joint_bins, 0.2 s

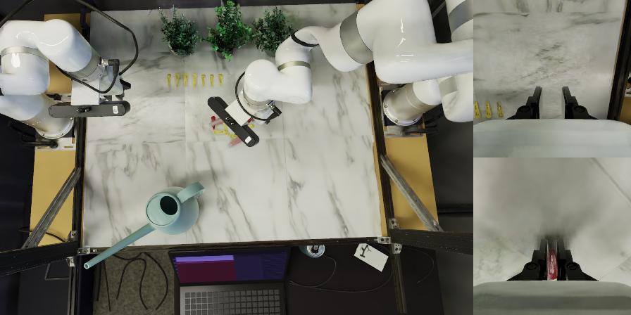R joints 2 19 -49 1 29 -40, -8 -75 13, 0 0 -100, -75 -66 0, 9. L joints 7 -51 -9 0 59 97, 29 316 127, 0 0 -100, 1 100 0, 23. Camera -310 -8 967, 17 -1 -98, -4 -100 0

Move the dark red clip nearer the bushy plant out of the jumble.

128 123 128 128 133 128 0 128 128 128 128 128 128 68
